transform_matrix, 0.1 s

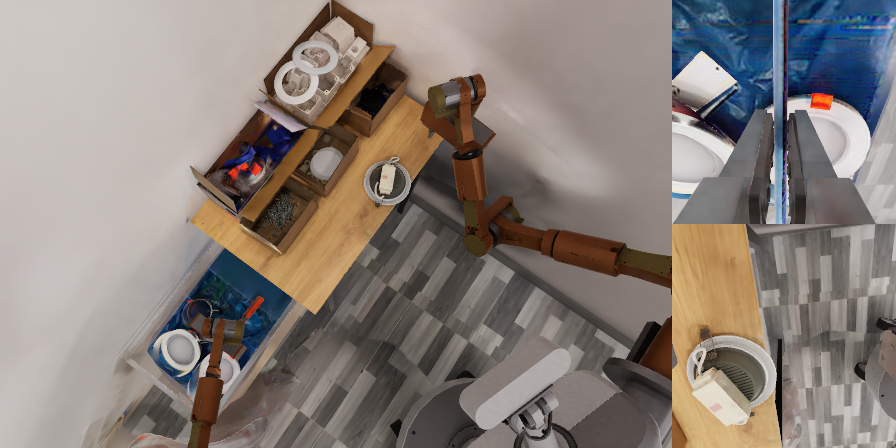R 564 -305 153, -1 -1 -100, -97 -25 1, 84. L 527 447 -264, -5 12 -99, -93 -36 0, 4. Camera 317 171 1295, 20 -13 -97, -56 -83 -1
right matrix: 0.247 -0.969 -0.005 0.564 -0.969 -0.247 -0.006 -0.305 0.004 0.007 -1.000 0.153; gripper: 0.084
left matrix: 0.360 -0.931 -0.050 0.527 -0.924 -0.364 0.119 0.447 -0.129 0.003 -0.992 -0.264; gripper: 0.004

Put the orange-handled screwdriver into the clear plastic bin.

right matrix: 0.247 -0.969 -0.006 0.564 -0.969 -0.247 -0.006 -0.305 0.004 0.007 -1.000 0.153
left matrix: 0.353 -0.935 -0.048 0.527 -0.927 -0.356 0.119 0.447 -0.128 0.003 -0.992 -0.264; gripper: 0.043
